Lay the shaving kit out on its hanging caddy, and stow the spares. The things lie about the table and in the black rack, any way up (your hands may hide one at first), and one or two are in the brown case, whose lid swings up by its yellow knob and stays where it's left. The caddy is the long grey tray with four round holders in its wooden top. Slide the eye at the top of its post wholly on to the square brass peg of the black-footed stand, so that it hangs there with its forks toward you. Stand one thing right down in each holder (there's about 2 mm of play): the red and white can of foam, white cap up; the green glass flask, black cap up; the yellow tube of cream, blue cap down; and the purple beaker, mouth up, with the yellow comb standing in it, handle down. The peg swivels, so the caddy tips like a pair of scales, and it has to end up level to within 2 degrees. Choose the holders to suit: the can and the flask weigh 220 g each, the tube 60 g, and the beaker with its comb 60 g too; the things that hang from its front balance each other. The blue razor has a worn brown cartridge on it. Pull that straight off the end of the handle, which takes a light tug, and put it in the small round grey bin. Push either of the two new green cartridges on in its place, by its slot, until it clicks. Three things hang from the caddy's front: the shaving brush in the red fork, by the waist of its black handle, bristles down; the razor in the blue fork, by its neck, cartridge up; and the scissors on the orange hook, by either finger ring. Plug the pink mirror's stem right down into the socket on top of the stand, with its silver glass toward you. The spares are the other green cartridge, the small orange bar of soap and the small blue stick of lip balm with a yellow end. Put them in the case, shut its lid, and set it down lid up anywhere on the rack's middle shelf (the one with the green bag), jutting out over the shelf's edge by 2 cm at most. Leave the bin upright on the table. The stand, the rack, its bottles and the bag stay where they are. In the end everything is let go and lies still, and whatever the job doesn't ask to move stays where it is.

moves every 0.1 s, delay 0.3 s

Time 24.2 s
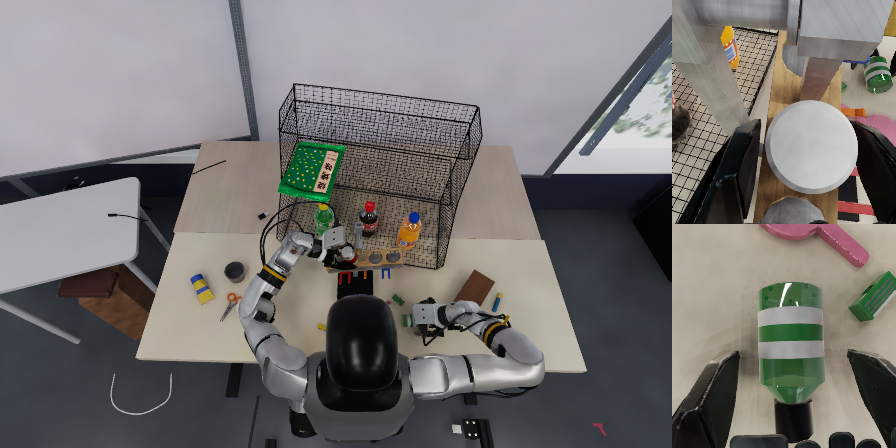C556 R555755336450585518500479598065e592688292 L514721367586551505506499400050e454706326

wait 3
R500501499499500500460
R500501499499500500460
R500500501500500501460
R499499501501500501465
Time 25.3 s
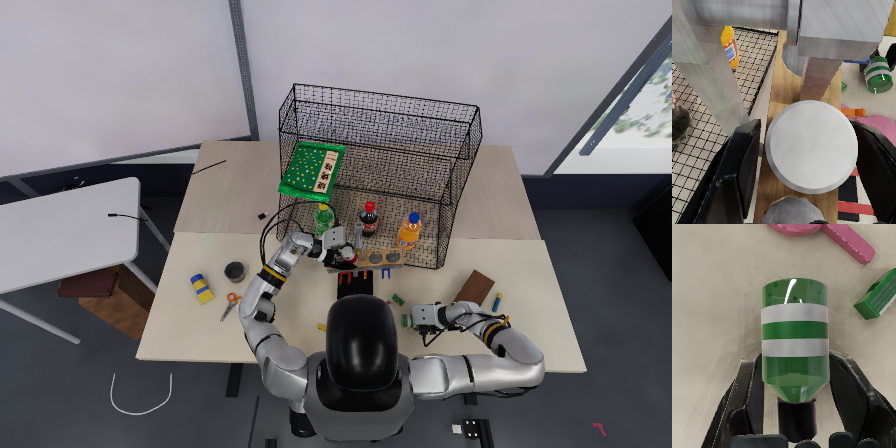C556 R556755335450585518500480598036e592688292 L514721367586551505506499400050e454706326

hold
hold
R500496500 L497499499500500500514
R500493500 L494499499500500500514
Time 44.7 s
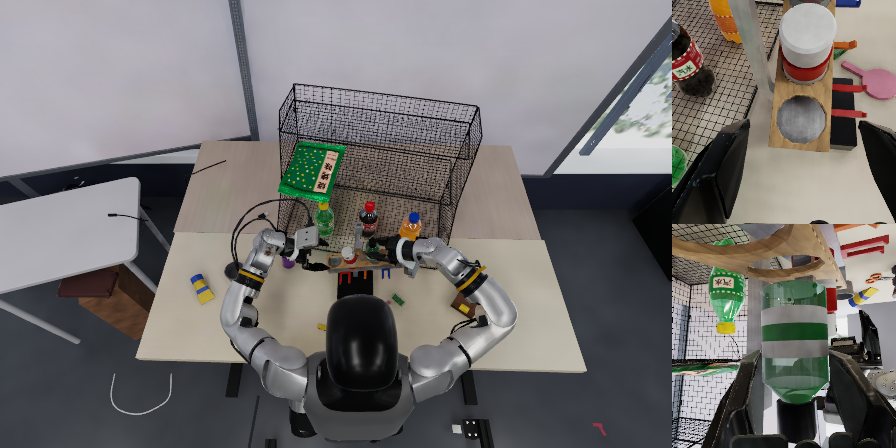C556 R521708368425554539456503410036e584684315 L496719367582556508506505400064e445702321

R503510498
R503507499
R502509499499500498490
R501510500499500496490
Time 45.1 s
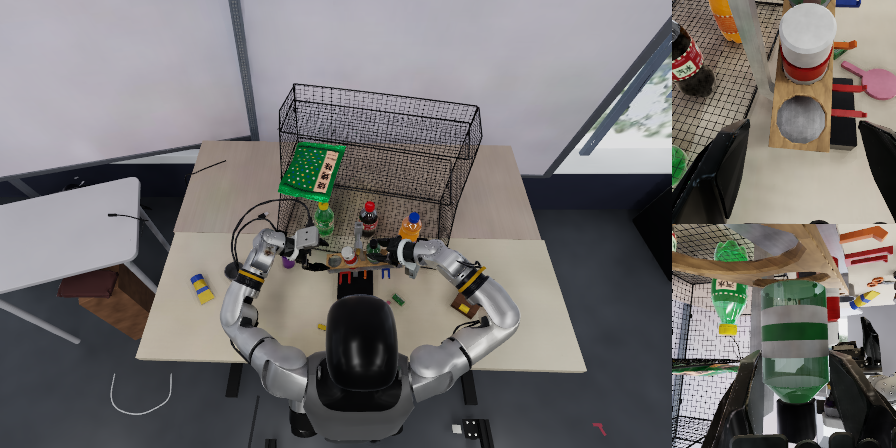C556 R522709368425554539456505410036e584683314 L496719367582556508506505400064e445702321

R499513500499501498490
R497516500499501502490e500501500
R496519499499501506490e501504498
R496521499498501508490
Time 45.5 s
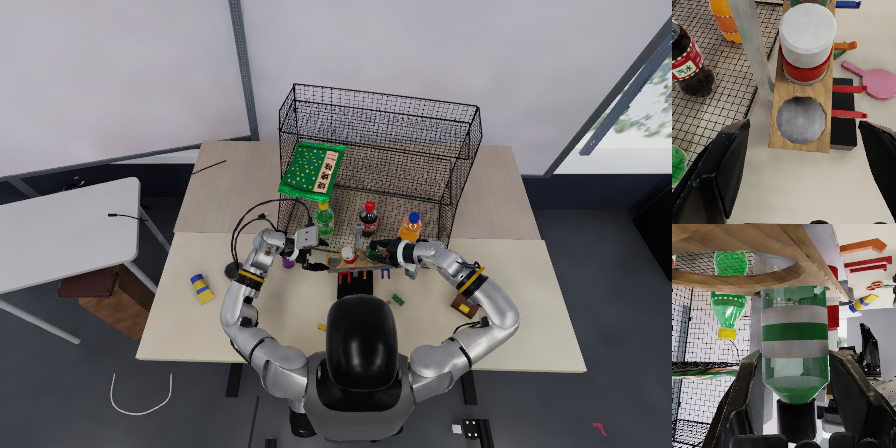C556 R522711368426555539457506410036e584684314 L496719367582556508506505400064e445702321

R497514500499501507490
R496507499500500505490
R498504499
R499503499
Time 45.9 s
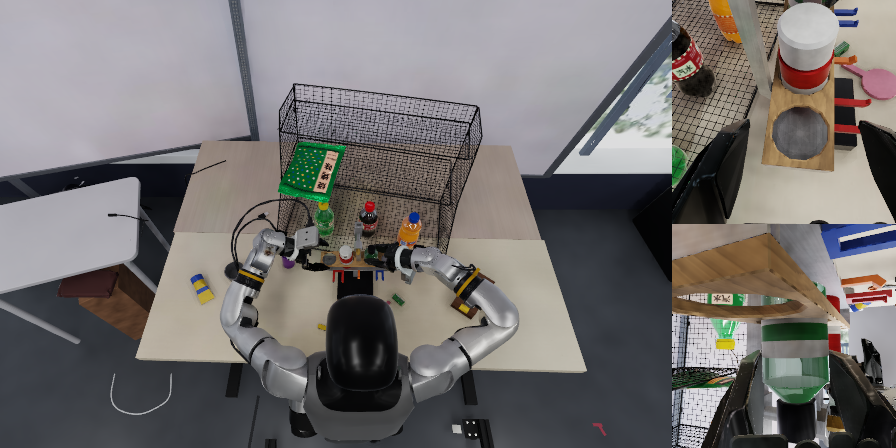C556 R521717368423550540455502411036e584686314 L496719367582556508506505400064e445702321

R499502499
R500502499
R499502499
R499502499
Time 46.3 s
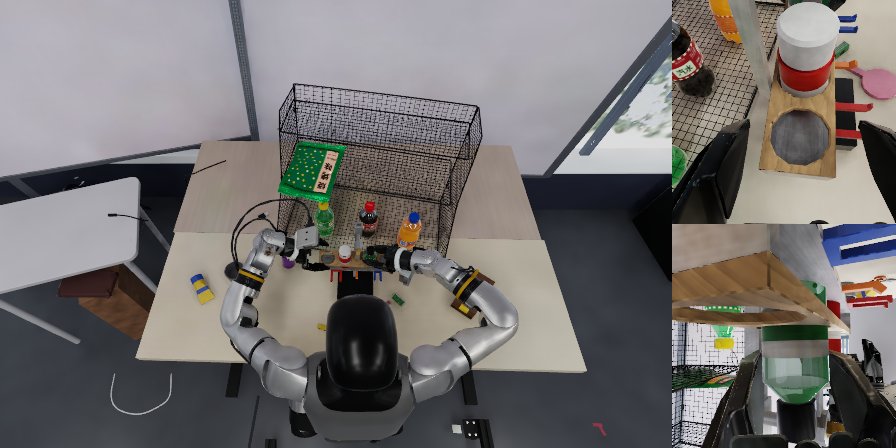C556 R520718368422548540455502411036e585687314 L496719367582556508506505400064e445702321

R500502499
R500502499
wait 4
R500500500500500500516
R500500500500500500516
R500500500500500500514
R501502500
R501502500
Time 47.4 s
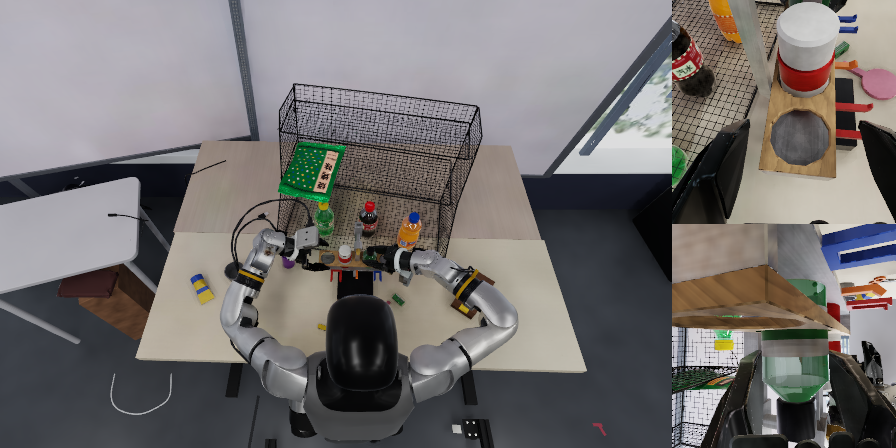C556 R520718368421547540455502410049e585687314 L496719367582556508506505400064e445702321

hold
hold
hold
hold
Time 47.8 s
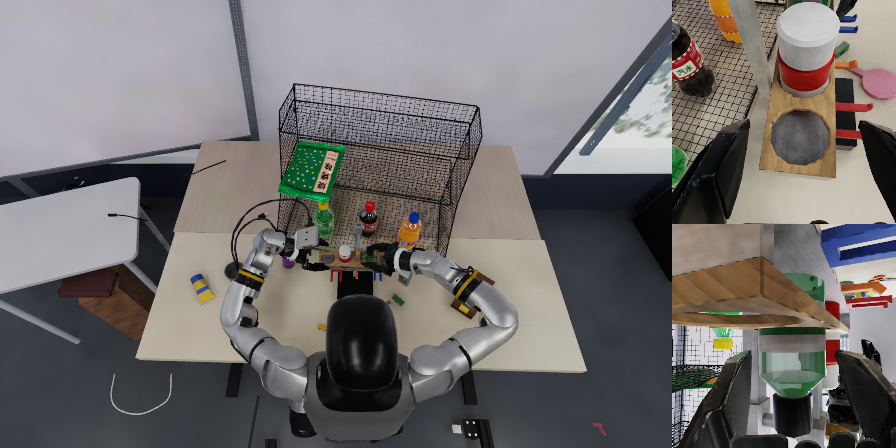C556 R520718368422547540455502410050e585687314 L496719367582556508506505400064e445702321

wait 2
R502498499 L495497501499498502500
R504495498 L491494502498495503500
R510487495 L476489507495486509500
R513479493 L465486511493479513500
R515475491 L454501519491471517500
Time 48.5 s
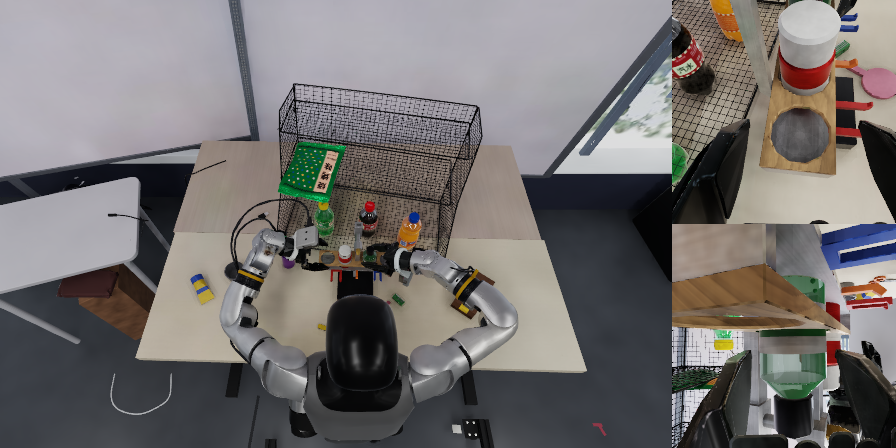C556 R520718368422548540455502411050e585686313 L495719367581557509508505400064e445701320

R514475490499499502500 L450520524490467518500
R509474492499500507500 L449543525490468518500
R503472495499501512500 L449554524491470517500
R495464500498504522500 L456558518492476514500
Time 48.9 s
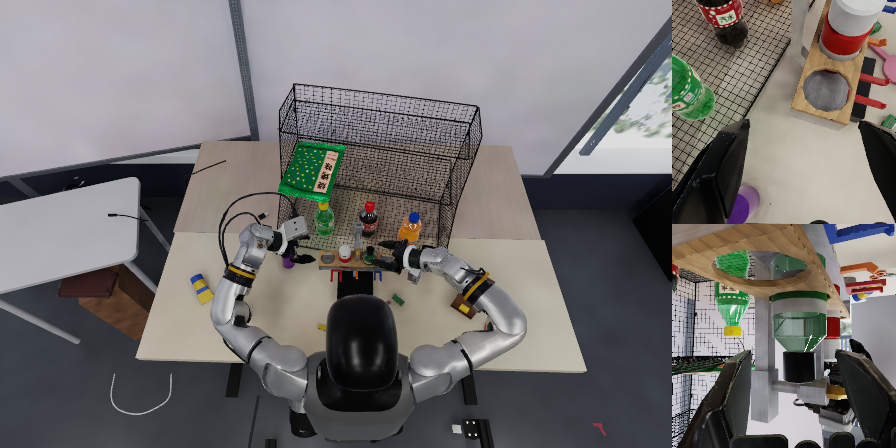C556 R526711367423548541454502411050e587683309 L483716372568570523532500405064e442695320

R490459503497505529500 L462556512493480511500
R488451506497507537500 L472538507495487508500
R487446509497509540500 L482523505498492505500
R486444508497509543500 L490510503499497504500
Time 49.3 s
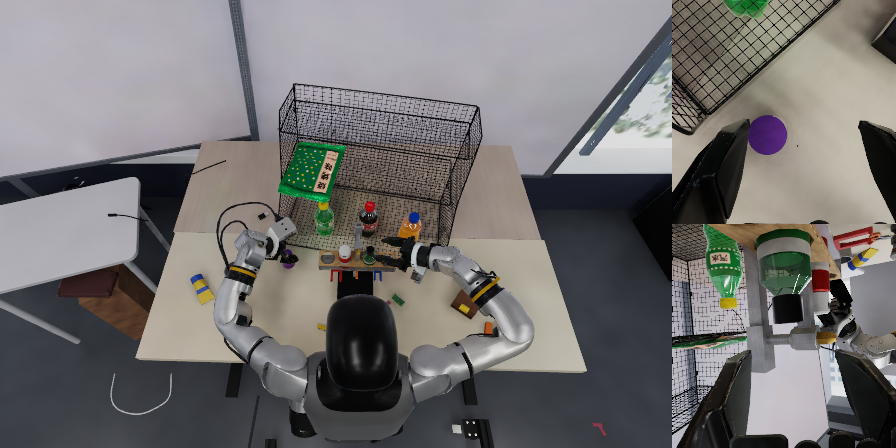C556 R526702365416536541453492412051e588681306 L468734379545583532561498421064e443698320

R485443507497508543500 L496505502
R487444508497508543500 L498503501
R489444508496509543500 L499501501
R501455508493509542500
